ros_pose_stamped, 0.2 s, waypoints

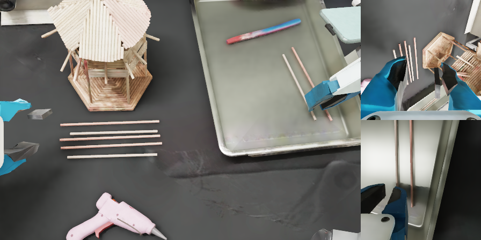R 289 -368 38, 15 18 -97, 13 -98 -16, 15. L 266 143 128, 48 -38 -79, 82 -11 56, 28. Camera 5 32 697, 39 -18 -90, -19 -98 11
right_pose: {position: {x: 0.2887, y: -0.3683, z: 0.0378}, orientation: {x: -0.991, y: -0.059, z: -0.081, w: 0.086}}
right_gripper: {position: 0.0154}
left_pose: {position: {x: 0.2658, y: 0.1431, z: 0.1276}, orientation: {x: 0.741, y: 0.588, z: 0.075, w: 0.315}}
left_gripper: {position: 0.0280}

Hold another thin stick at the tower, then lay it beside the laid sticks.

right_pose: {position: {x: 0.2864, y: -0.3699, z: 0.0237}, orientation: {x: -0.993, y: -0.063, z: -0.064, w: 0.083}}
left_pose: {position: {x: 0.2657, y: 0.1431, z: 0.1273}, orientation: {x: 0.741, y: 0.588, z: 0.076, w: 0.315}}
left_gripper: {position: 0.0277}
